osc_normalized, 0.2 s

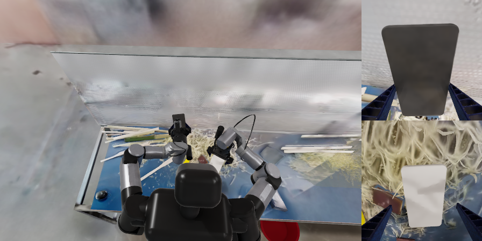R 384 -189 75, 3 2 -100, -46 -89 -3, 103. L 598 69 144, 94 7 -34, 10 -99 9, 83. Camera -113 17 1261, 55 4 -83, 5 -100 -1

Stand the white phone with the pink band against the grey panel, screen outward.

[0.004, -0.008, 0.004, -0.012, -0.006, 0.001, -1.00, 0.066, 0.002, -0.068, 0.099, -0.094, -0.101, 0.18]
